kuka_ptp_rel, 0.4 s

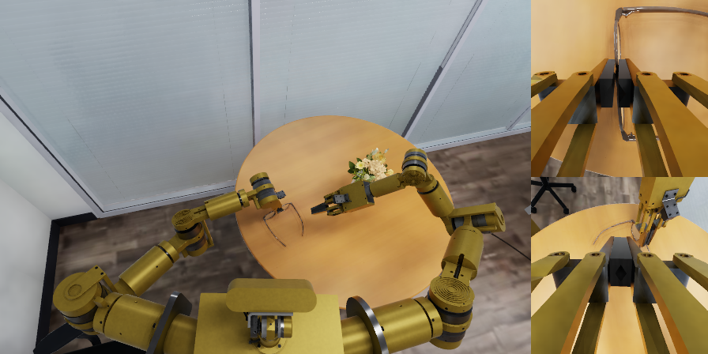R joints -30 39 62 -108 95 94 -38, 401 -176 243, 9 63 -77, 96 14 23, 0. L joints 11 112 -16 -33 -60 77 -7, 509 -49 55, 23 -21 -95, -87 -48 -10, 4. Camera -145 14 1294, 55 0 -84, 1 -100 1

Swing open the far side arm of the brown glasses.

R: PTP_REL {A1 0.30, A2 0.11, A3 -0.46, A4 0.13, A5 0.07, A6 0.08, A7 0.29}
L: PTP_REL {A1 0.11, A2 0.10, A3 0.31, A4 0.06, A5 -0.06, A6 -0.18, A7 -0.02}
L: GRIP(0.0)
